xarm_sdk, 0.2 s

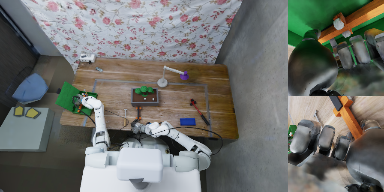R 340 52 16, 37 -6 -93, -3 -100 5, 29, tips 31 -139 245, 30 -177 244, 29 -143 144, 51 -139 138, 63 -149 117. L 571 553 23, 26 -4 -97, 0 100 -4, 29, tips -44 150 229, -42 188 228, -14 157 133, 6 159 130, 24 168 117. Camera -83 -30 1392, 45 3 -89, 4 -100 -1
right.set_servo_cartesian([340.3, 51.8, 15.6, 176.9, -21.8, -0.5])
right.set_gripper_position(255)
right.move_thumb(30.7, -139.3, 244.9)
right.move_index(30.5, -176.9, 243.9)
right.move_middle(28.7, -142.7, 144.4)
right.move_ring(50.8, -139.0, 138.1)
right.move_little(63.1, -148.5, 117.5)
left.set_servo_cartesian([570.6, 552.7, 22.6, -177.9, 14.9, -179.7])
left.set_gripper_position(261)
left.move_thumb(-43.5, 149.6, 229.0)
left.move_index(-41.7, 187.8, 228.5)
left.move_middle(-14.0, 157.1, 132.9)
left.move_ring(5.7, 159.3, 130.0)
left.move_little(23.5, 167.9, 116.6)

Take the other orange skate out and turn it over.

right.set_servo_cartesian([340.3, 52.0, 15.9, 176.9, -21.8, -0.5])
right.set_gripper_position(276)
right.move_index(30.5, -176.8, 243.9)
left.set_servo_cartesian([570.5, 552.6, 20.6, -177.9, 15.0, -179.8])
left.set_gripper_position(0)
left.move_thumb(-39.7, 156.7, 226.0)
left.move_index(-39.2, 180.8, 226.2)
